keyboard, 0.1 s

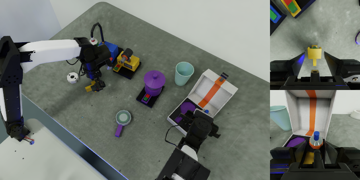R 294 781 321, 48 47 74, 83 1 -55, 62. L -184 776 477, -2 100 -2, 45 -1 -89, 67. Camera 821, 0 87 50, 100 0 0

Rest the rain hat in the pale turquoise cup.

R> a5 r5 s7 L> x34
